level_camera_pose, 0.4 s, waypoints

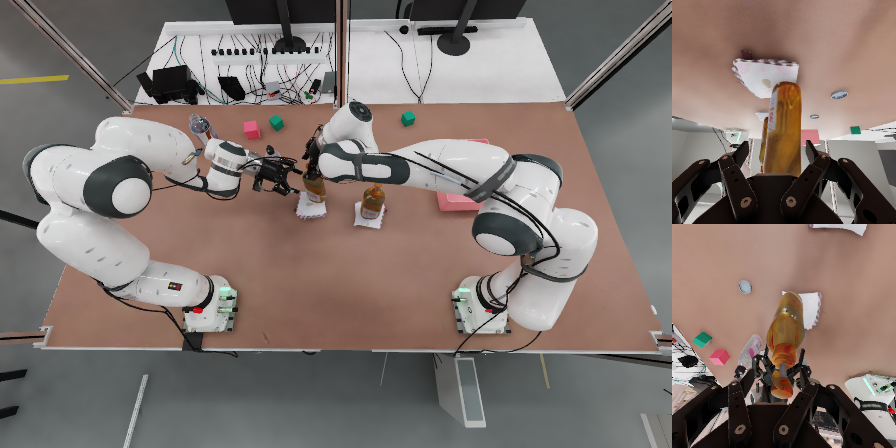R -127 797 530, -52 85 7, 7 12 -99, 74. L -156 899 525, 84 53 -9, 9 3 100, 88. Camera 1051, -1 93 36, 100 1 0
R468699382448585507507512401074 L461725381584553491509503600088

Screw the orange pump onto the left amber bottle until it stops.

R473690380457590502519511402073 L464727382586551493508500600089
